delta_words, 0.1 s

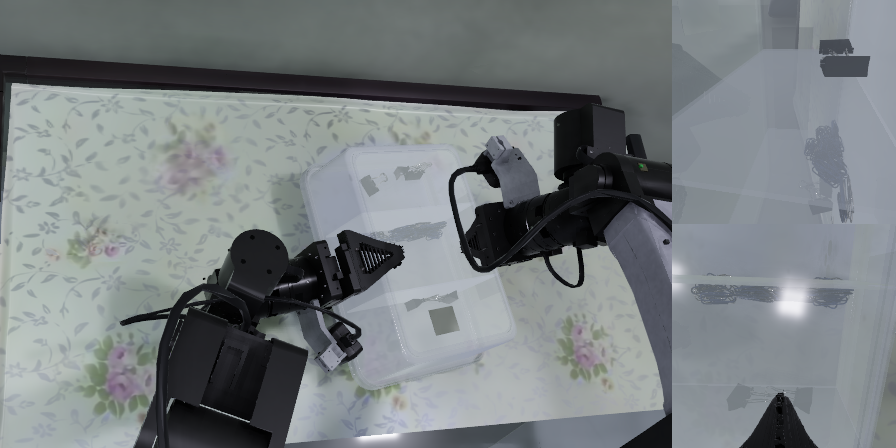R 389 754 267, -25 97 8, 93 22 28, 0. L 284 785 241, 95 10 31, -10 99 -1, 94. Camera 872, 27 90 33, 96 -29 0

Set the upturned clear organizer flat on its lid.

R right 4 down 17 near 1 tipaway 1 tipright 1 L left 2 down 14 near 9 tipnear 3 cw 1 tipleft 1
